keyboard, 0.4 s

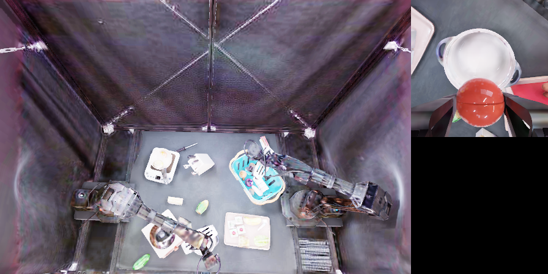R 211 1054 384, -48 82 30, -52 1 -86, 45. L -21 1147 74, 1 100 9, -86 6 -51, 49. Camera 1256, 0 90 44, 100 0 0

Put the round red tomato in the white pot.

L> d5 f32 s10 x41
